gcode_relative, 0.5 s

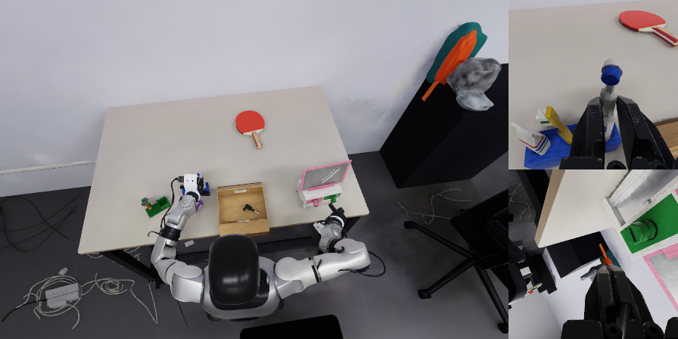R 275 -389 87, 71 -50 -50, 70 57 44, 0. L 429 158 112, 92 -15 -37, -15 -99 4, 13. Camera -134 -40 1051, 54 -2 -84, -5 -100 -1

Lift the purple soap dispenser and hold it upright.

T2 G91 G1 X-0.9 Y-0.3 Z-2.7 A0.1 B0.3 C-0.1 S26.0
